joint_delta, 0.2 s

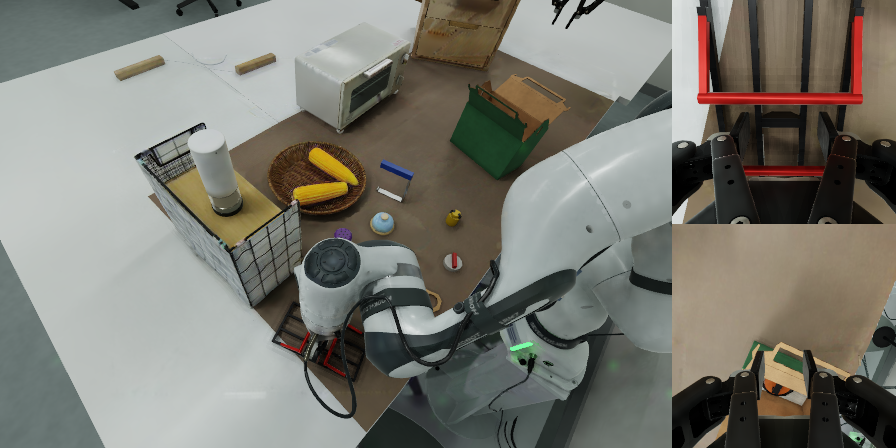R joints -14 -19 25 -108 8 91 89, 432 -224 343, 0 0 -100, -98 -22 0, 34. L joints 50 12 -3 -124 -1 135 30, 361 802 19, 0 0 -100, 33 -94 0, 56. Camera 241 956 716, 35 -45 -82, -73 -68 6

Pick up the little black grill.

R500500500500500500500499 L500510500509501499500501
